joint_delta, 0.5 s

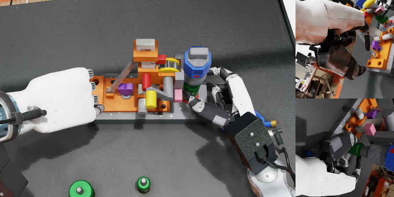R joints -17 -10 6 32 -4 -9 -5, 398 -86 81, 58 78 -25, 80 -60 -1, 32, tips 11 81 184, 0 128 183, -11 82 116, -28 85 117, -46 87 119. L joints -53 49 -17 21 93 -72 9, 360 124 131, 40 5 -92, -4 100 4, 40, tips 6 -74 186, -4 -132 182, -16 -83 118, -33 -83 117, -51 -87 118. Camera 94 36 769, 39 -5 -92, -14 -99 0

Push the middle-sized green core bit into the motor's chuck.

R509487512448479547493468t500499500i500500500 L500500500500500500500506t500499500i500500500
